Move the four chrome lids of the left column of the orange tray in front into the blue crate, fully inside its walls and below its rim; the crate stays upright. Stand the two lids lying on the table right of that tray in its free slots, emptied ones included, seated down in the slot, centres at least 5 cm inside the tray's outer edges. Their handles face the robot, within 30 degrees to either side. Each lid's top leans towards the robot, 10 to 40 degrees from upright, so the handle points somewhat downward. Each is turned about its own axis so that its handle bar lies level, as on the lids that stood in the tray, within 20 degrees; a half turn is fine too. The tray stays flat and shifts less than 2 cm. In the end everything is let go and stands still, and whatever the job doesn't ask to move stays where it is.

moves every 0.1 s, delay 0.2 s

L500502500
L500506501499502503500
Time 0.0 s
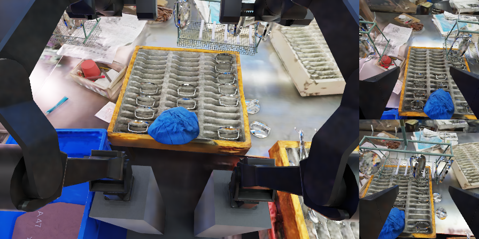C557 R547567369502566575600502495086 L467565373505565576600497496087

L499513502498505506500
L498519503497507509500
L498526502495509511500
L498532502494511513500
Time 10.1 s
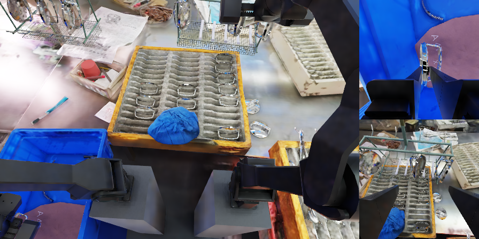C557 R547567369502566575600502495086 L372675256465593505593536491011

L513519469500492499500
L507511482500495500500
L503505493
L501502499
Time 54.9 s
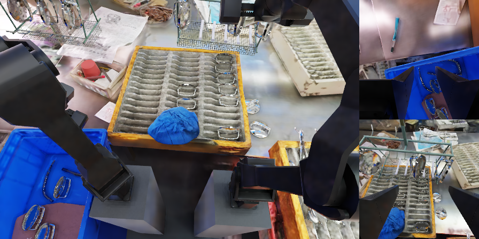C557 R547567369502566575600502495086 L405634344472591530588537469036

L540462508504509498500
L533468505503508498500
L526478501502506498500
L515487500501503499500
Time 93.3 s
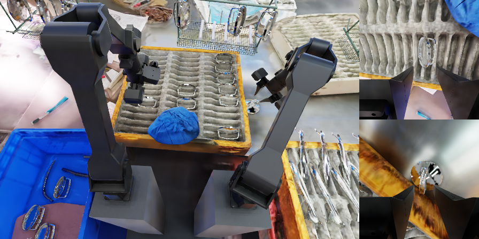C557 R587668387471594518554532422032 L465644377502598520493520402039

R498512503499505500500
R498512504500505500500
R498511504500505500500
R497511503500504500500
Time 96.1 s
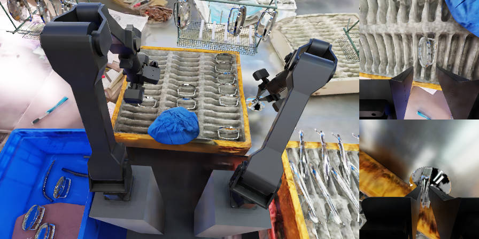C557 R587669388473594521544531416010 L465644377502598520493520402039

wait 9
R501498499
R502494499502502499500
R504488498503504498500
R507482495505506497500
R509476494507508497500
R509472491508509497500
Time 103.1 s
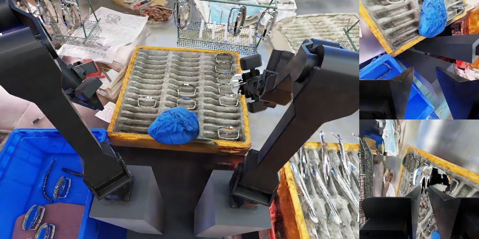C557 R551631380486559579529579446010 L442619336548585479574448458039

R402503490506478508500
R402502480505477509500
R405501470504477509500
R410501460503478509500
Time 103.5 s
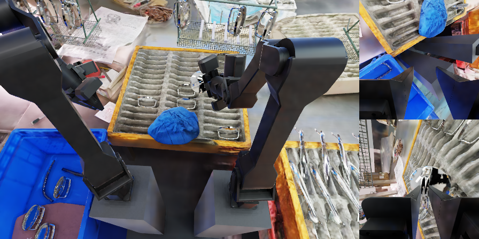C557 R513632379457549576535586464010 L442619336548585479574448458039

R417500452502478509500
R426499447501479509500
R435498444501480509500
R445499443500481508500
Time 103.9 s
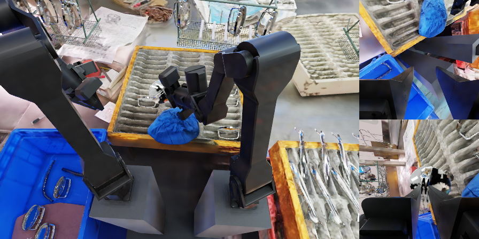C557 R478632362431539561533592478010 L442619336548585479574448458039

R455498447499484507500
R465498452499486506500
R474498459499488505500
R483499470499492503500
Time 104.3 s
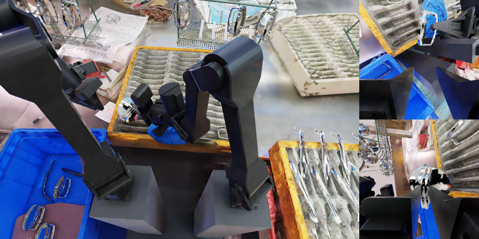C557 R458631342415531543527595485010 L442619336548585479574447458039

R491500483499495502500
R497501493
hold
hold
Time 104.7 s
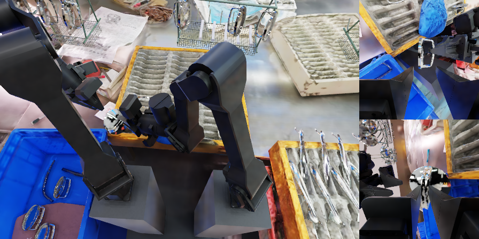C557 R453630334411528536524596487010 L442619336548585479574447458039

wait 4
L502505499499501498494
L502509499497502496494
L503512498496503495500
L502511499497502496500
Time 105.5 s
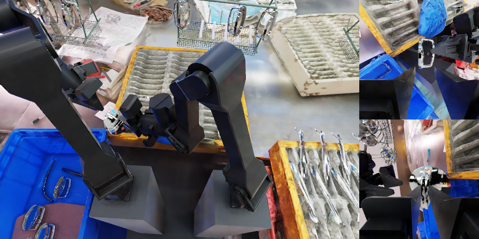C557 R453630334411528536525596487010 L443621336550583477572445458030

L502508499498501497500
L502507499498502497500
L502508499498502497500
L501508499498502497500
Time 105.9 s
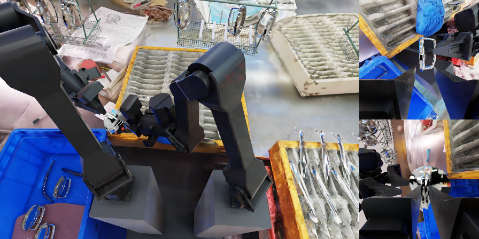C557 R453630334411528536525596487010 L444624335554580473568440458033

L501505500
L501504500
L503504499
L504505498
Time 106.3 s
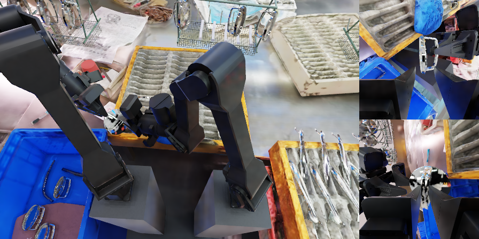C557 R453630334411528536525596487010 L444626335555578470566437458033

L503504499
L502504499
L502504499
L502503499
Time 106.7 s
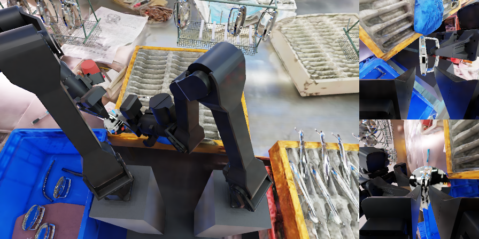C557 R453630334411528536525596487010 L445628334555578470565437458033

L502503499
L503504499
L503504499
L502504499
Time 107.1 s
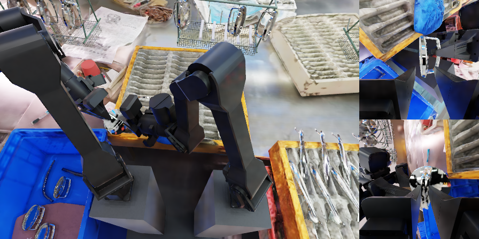C557 R453630334411528536525596487010 L446629334555578470566437458033

L502504499
L502503499
L502503499
L502503499
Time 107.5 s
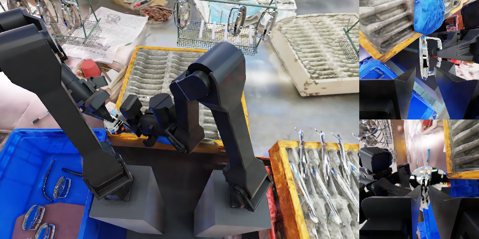C557 R453630334411528536525596487010 L447631333555578470566437458033

L502502499500500500494
L501501500500500500494
L500500500500500500488
L499500500501499500488
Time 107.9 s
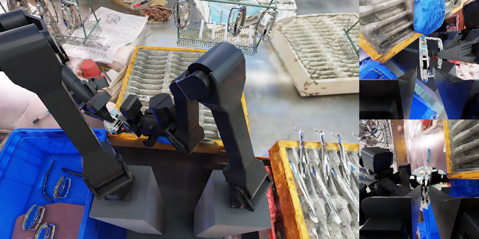C557 R453630334411528536525596487010 L448632333555578470565437458024

L499500500500499500489
L500500500500500500492
L500500501500500500495
L500500500500500500493
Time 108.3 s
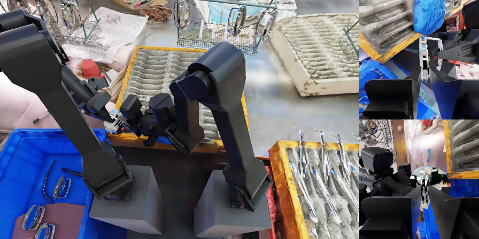C557 R453630334411528536524596487010 L448632333555578470566437458012

L500500500500500500495
L500500500500500500495
L500500500500500500504
hold
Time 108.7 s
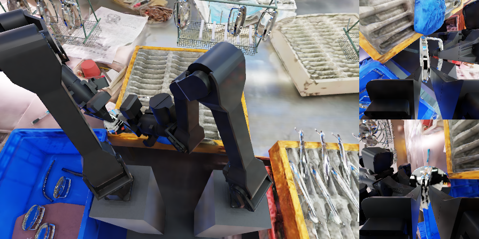C557 R453630334411528536524596487010 L448632333555578470566438458011

hold
hold
R500500500500500500523
R500499500500500500523
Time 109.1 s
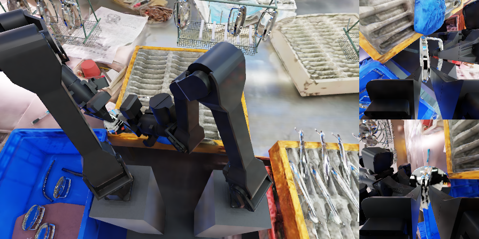C557 R453630334411528536524596487010 L448632333555578470566438458011

R503500498500500500516
R504498499
R505499498
R504498499
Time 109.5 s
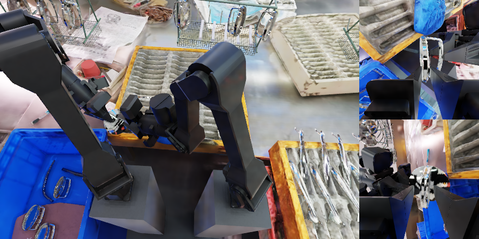C557 R454630334411528536524596487033 L448632333555578470566437458011

R504499498
R504498499
R505498499
R505498499
